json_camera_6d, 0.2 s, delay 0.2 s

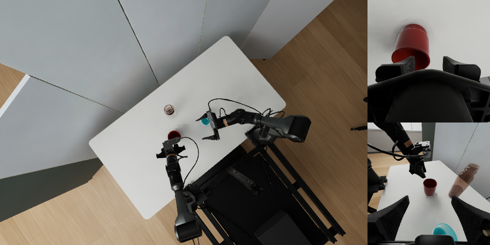R 98 37 966, -86 30 41, -32 -95 4, 100. L -82 135 1025, -15 -37 92, -96 29 -3, 46. Camera 1164, 0 -8 -100
{"right": {"position": [0.098, 0.037, 0.966], "rotation": [-0.402, 0.097, -0.910, -0.317, -0.947, 0.039], "gripper": 0.100}, "left": {"position": [-0.082, 0.135, 1.025], "rotation": [0.256, 0.883, 0.394, -0.956, 0.293, -0.035], "gripper": 0.046}}

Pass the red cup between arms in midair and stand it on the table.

{"right": {"position": [0.091, 0.039, 0.977], "rotation": [-0.407, 0.107, -0.907, -0.406, -0.911, 0.074], "gripper": 0.100}, "left": {"position": [-0.082, 0.122, 1.032], "rotation": [0.259, 0.874, 0.412, -0.955, 0.295, -0.026], "gripper": 0.046}}
